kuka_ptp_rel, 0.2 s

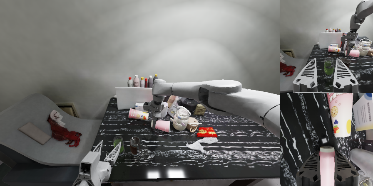R joints 28 -15 -100 -62 29 -61 48, 596 -96 33, 8 -2 -100, 95 -30 8, 66. L joints 123 6 5 -149 3 6 1, 346 173 171, 93 -10 -34, -11 -99 0, 84. Base. Camera 46 26 676, 84 0 -54, 0 -100 0

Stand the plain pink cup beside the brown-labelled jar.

R: PTP_REL {A1 -0.03, A2 -0.52, A3 0.32, A4 -1.52, A5 0.25, A6 -1.06, A7 -0.26}
R: GRIP(63.6)
L: GRIP(85.1)
